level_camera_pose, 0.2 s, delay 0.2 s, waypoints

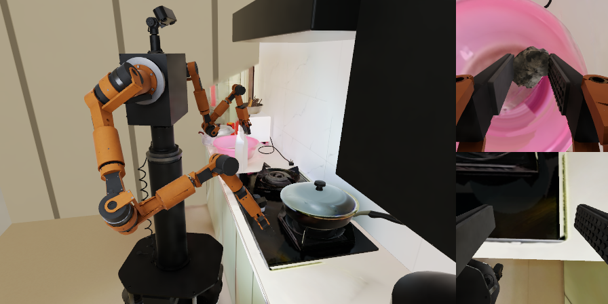R 144 586 820, 54 83 12, 23 -1 -97, 71. L 134 523 1838, 26 95 20, 61 0 -79, 33. Camera 703, 0 34 94, 100 0 0
R536646455554583512523499403071 L533631709526595520561500421033

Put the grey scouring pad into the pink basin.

R536646455554583513523500403073 L524633715519597517566500425027
